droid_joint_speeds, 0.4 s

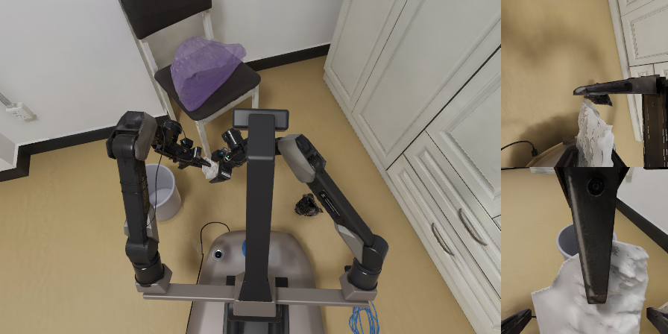R joints 55 139 -118 16 7 -44, 322 172 413, 1 70 -71, 100 -2 0, 95. L joints -4 100 -60 17 -43 -5, 325 195 438, 0 -71 -71, -2 -71 71, 18. Camera -182 17 1347, 49 1 -87, 2 -100 0

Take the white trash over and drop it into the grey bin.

[-0.01, -0.09, 0.13, -0.03, 0.01, -0.01, 0.00, 0.09, 0.01, -0.05, 0.12, 0.03, 0.12, 1.00]
